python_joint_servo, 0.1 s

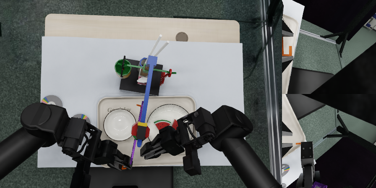R joints -3 -33 36 -81 14 -61 72, 149 -62 135, -46 75 -48, 55 66 50, 13. L joints -18 38 -61 -88 -34 -58 -46, 110 10 123, -51 -66 -54, -27 73 -63, 35. Camera 298 16 867, 6 -8 -100, 1 -100 8
right.servo_j([-0.049, -0.576, 0.624, -1.413, 0.242, -1.061, 1.254])
right.gripper.move(0.013)
left.servo_j([-0.306, 0.666, -1.061, -1.539, -0.589, -1.019, -0.807])
left.gripper.move(0.035)

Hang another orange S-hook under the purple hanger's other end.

right.servo_j([-0.048, -0.576, 0.623, -1.412, 0.241, -1.061, 1.254])
right.gripper.move(0.014)
left.servo_j([-0.307, 0.645, -1.070, -1.512, -0.604, -1.064, -0.779])
left.gripper.move(0.000)
